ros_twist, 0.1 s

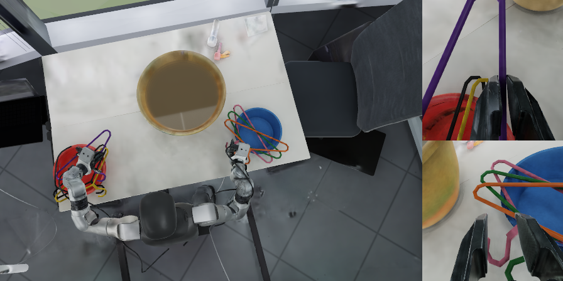R 271 -328 142, 87 -17 -47, -32 -91 -27, 27. L 328 246 177, 58 -50 -64, -66 -75 -1, 7. Camera 25 -171 1478, 20 -4 -98, -20 -98 0

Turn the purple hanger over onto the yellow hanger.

right_twist: {linear: {x: -0.026, y: -0.058, z: -0.003}, angular: {x: -0.19, y: 0.13, z: -0.29}}
right_gripper: {position: 0.027}
left_twist: {linear: {x: -0.020, y: 0.034, z: -0.031}, angular: {x: 0.15, y: 0.23, z: 0.14}}
left_gripper: {position: 0.000}
